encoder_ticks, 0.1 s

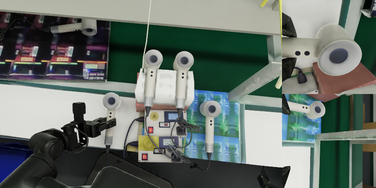R joints 6 -10 -45 -129 26 50 88, 381 -436 270, 75 33 -57, 40 -92 -2, 95. L joints 38 7 19 -132 55 58 8, 287 215 65, 61 -31 -73, 19 -84 51, 38. Camera 173 5 1148, 26 12 -96, 43 -90 0
2121,1937,1541,575,2345,2615,3048,95,2475,2130,2269,542,2676,2707,2138,38

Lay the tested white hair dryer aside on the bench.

2121,1937,1541,575,2345,2615,3048,95,2454,2141,2231,592,2645,2665,2123,0
